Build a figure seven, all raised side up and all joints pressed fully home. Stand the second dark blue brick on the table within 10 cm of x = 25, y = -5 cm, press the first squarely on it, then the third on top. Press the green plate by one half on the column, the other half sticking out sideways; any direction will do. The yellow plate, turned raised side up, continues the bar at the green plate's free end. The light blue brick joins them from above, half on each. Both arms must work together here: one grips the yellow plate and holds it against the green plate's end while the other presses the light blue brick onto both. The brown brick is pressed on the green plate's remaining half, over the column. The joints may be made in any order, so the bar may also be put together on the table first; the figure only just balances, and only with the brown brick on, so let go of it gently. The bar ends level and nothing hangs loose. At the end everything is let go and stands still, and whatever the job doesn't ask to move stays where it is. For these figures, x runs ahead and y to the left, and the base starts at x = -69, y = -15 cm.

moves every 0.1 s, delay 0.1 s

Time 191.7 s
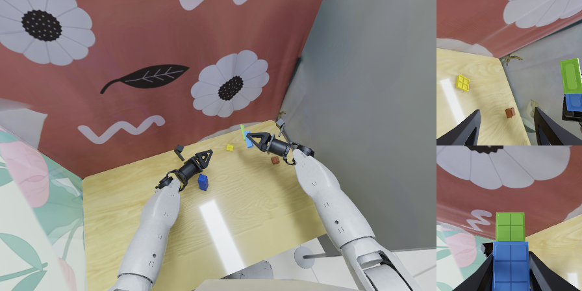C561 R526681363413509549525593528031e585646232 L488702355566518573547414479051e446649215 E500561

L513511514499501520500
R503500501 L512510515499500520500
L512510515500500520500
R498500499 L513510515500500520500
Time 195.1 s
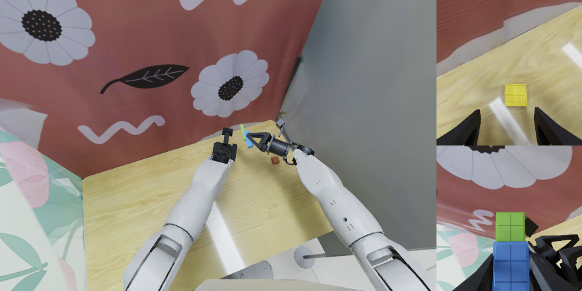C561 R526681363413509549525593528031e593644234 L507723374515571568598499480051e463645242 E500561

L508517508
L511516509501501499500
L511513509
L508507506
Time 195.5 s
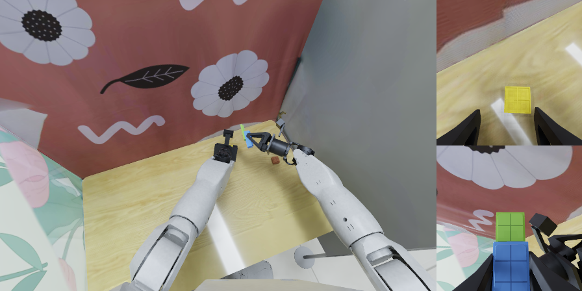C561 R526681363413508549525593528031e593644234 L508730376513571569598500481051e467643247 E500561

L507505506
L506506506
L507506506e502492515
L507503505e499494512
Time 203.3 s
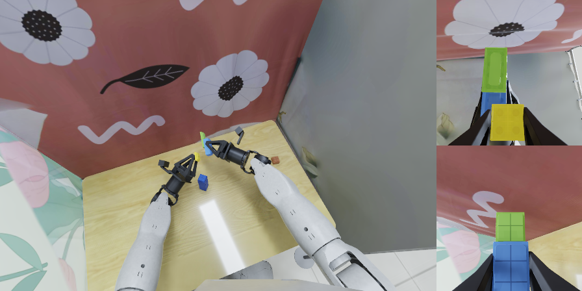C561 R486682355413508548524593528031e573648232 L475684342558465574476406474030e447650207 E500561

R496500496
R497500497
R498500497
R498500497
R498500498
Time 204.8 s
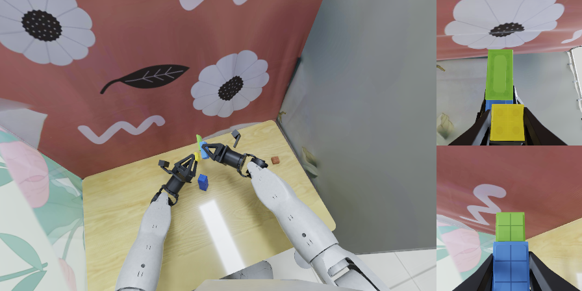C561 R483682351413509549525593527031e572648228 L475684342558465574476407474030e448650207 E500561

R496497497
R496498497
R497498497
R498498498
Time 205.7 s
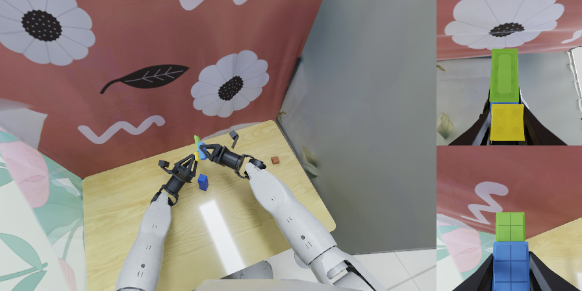C561 R481681350413509549525593526031e571649227 L475684342558465574476407474030e448650207 E500561

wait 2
R499498499
R498498499
R498498499
R498499499
R498498499
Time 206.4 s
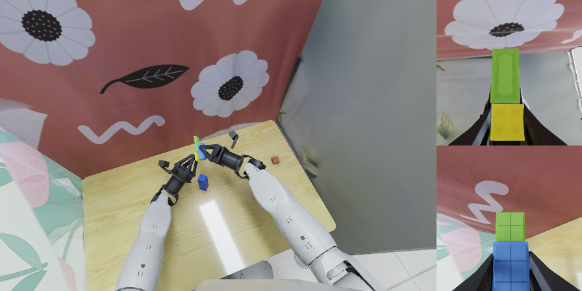C561 R480681350413509549525593526031e571649227 L475684342558465574476407474030e448650207 E500561

R498498500
R498498500
R498498499
R499498500
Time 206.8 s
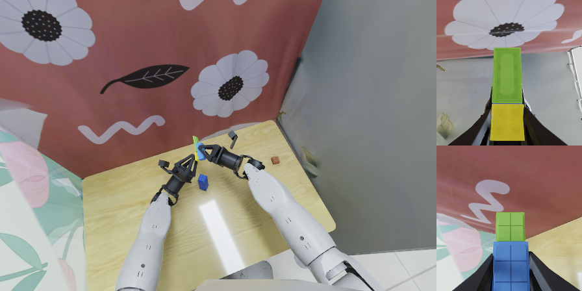C561 R479681349413509549525593526031e570649227 L475684342558465574476407474030e448650207 E500561

R499499500
hold
R499500499
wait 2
R498501499
R497501498
R496501498
R496501497
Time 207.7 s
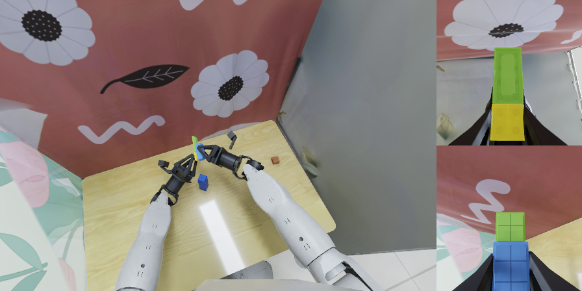C561 R479681349413509549525593526031e570649226 L474684342558464574476407474030e448650207 E500561

R496502496
R496502496
R495502496
R494502495
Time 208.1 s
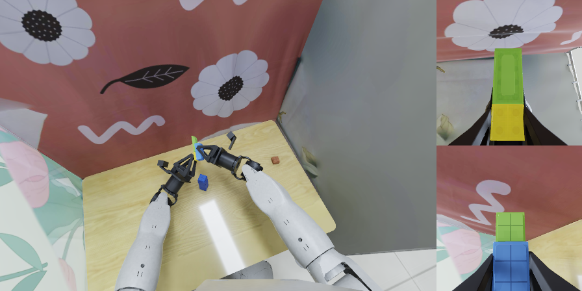C561 R478681349414509550525593527031e570649226 L474684342557464574476407474030e448650207 E500561

R495502495
R496501495
R497500496
R497501496
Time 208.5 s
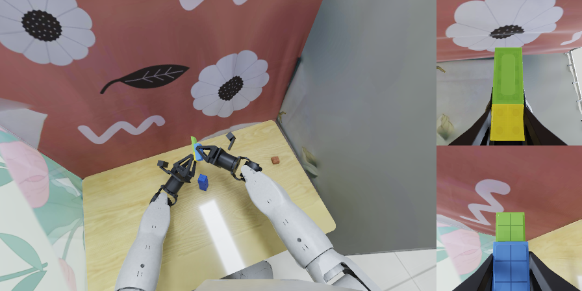C561 R477681349414509550525593527031e569649226 L473684342557465574476407474030e448650207 E500561

R497501496
R497500496
R497500496
R498500497
R498500497
R498500497
R498500497
R499499498
R499500498
R500500499
R501499499
L500498500501500499526
L500498500501500499526
R502500501 L500499500500500500518
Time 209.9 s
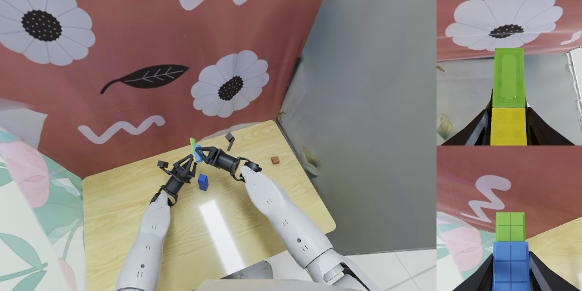C561 R476682347413509548524593526031e569649226 L474684342557464574475407474045e448650207 E500561

R507498508501503500490
R506497508 L499501499
R504497506
R502498503
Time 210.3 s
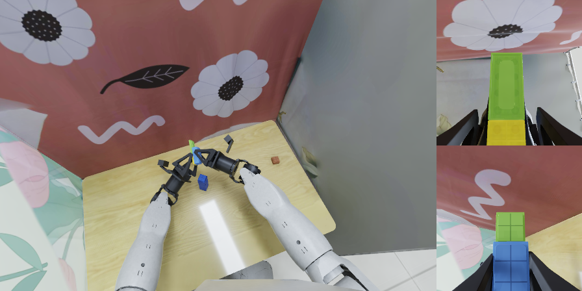C561 R476682346413509548524594526031e569649225 L474684342557464574475407473055e447650208 E500561

R502499502 L489502498
R501499502 L480505497
R501498502 L480506492503500506500
R501498501 L480507489505500512500
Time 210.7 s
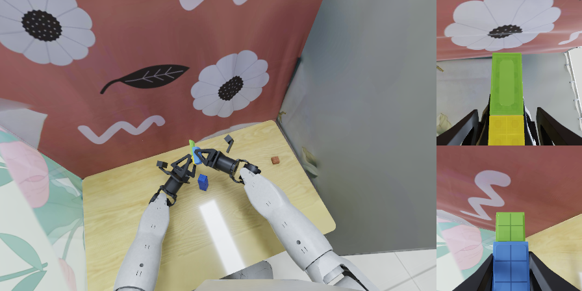C561 R476683346413509548524594526031e569649225 L471685341558464573476407473055e446649207 E500561

R504500499501499497490 L492503487506501516500
R508503496502498493490 L502500486507501517500
R515508492504496488490 L510498485508501517500
R520508490506494486490 L513499484507501517500
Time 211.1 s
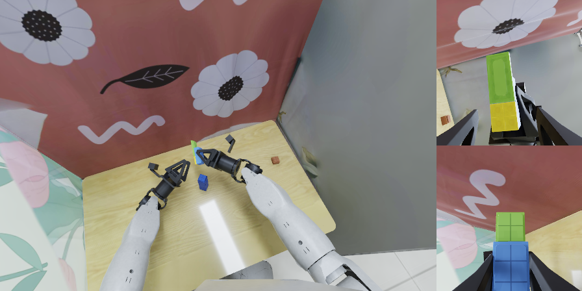C561 R478684346413513548529591528031e572649225 L468686337565470570497407463055e439648204 E500561

R522512487506493483490 L511500484506501518500
R524512488507494482490 L509501485506501518500
R524509488507494483490 L507500486507500518500
R523509488507493483490 L509500486507500518500
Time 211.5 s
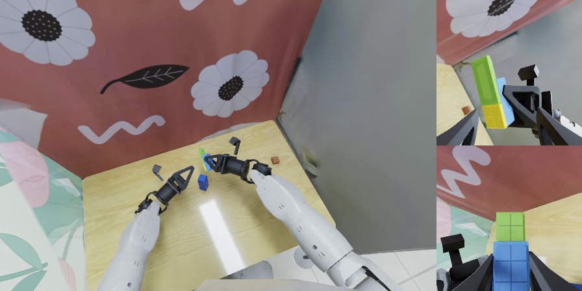C561 R487689341414529542547579539031e583648225 L473686331572480567519413454055e435647197 E500561

R523510488507493482490 L510500485506501517500
R524510489507494482490 L510501485506501517500
R524509488506494483490 L509500486507500518500
R523510487506493483490 L509499486507500518500
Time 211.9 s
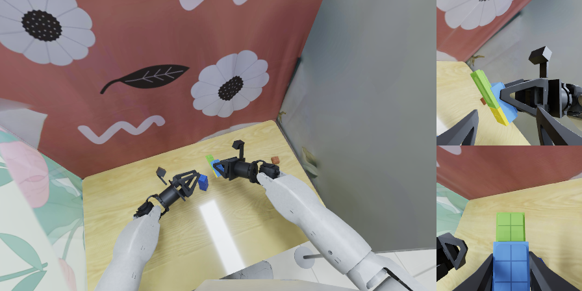C561 R495693336420546539560561551031e594645225 L478686325576491565539426445055e431645191 E500561

R523514488507493483490e521493498 L510499485507501517500
R524517489507494483490e519493498 L509500485507501517500
R522523486506495483490 L508500486507500518500
R521527484505494483490 L508499486507500517500
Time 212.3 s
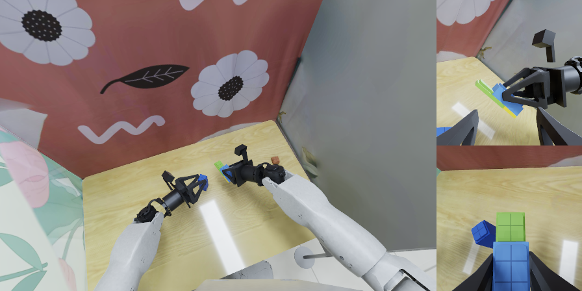C561 R504699332430561538568540562031e602642225 L482686320577504564555444438055e427643185 E500561

R515519490503496489490 L506499490504500510500
R515518494503496490490 L506503492503500509500
R517524495505496488490 L507507494505500513500
R515522495505496489490 L507506494504500511500
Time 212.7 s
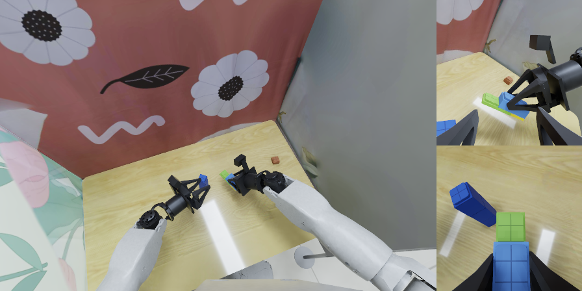C561 R509708327439570537569524569031e607641224 L485687316575513565563460434055e425641181 E500561

R516526492504497489490 L509510494504500510500
R517530491504496488490 L510516495505500512500
R515530491504496489490 L512517495505500512500
R512525495503497492490 L511523498504500511500
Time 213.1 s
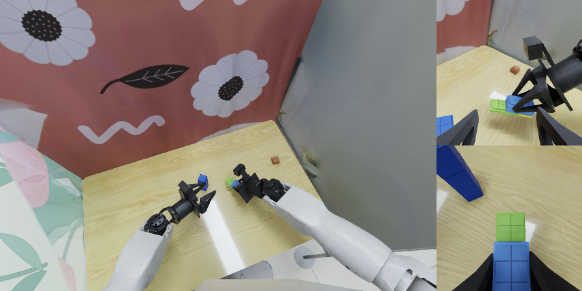C561 R515720323449577538567508574031e609640225 L490692313573520565568475431055e425641180 E500561

R509523498502499494490 L512530500505499512500
R507520500502499495490e492503499 L513529501505499511500e515506506
R502516499 L514528502503500508500
R496514496 L513531504503499506500
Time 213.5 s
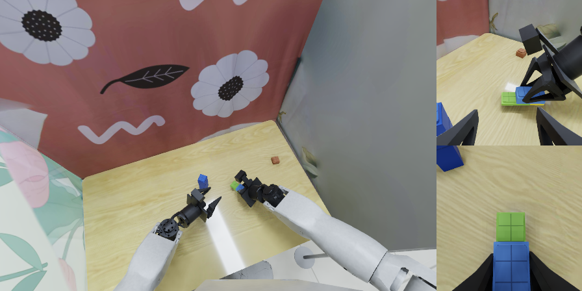C561 R520730323456580540566499575031e608640226 L495704311570527566570491429055e428642181 E500561

R497513497 L511533505503499507500
R497508498 L506519505502499504500
R498507497 L505518506
R498506497 L503522507
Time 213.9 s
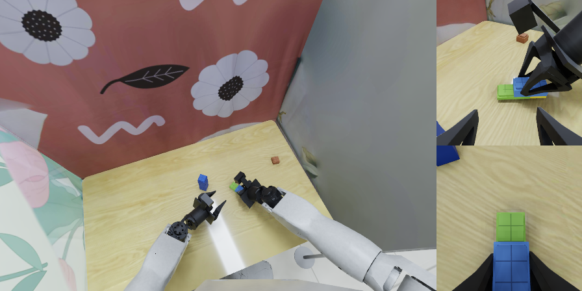C561 R520733323455580540566499575031e605641226 L499715312568530567571498429055e434645185 E500561

R498506497 L502525508500499501500
R498505497 L505519506
R498502498 L503511505
R498502499 L502508505
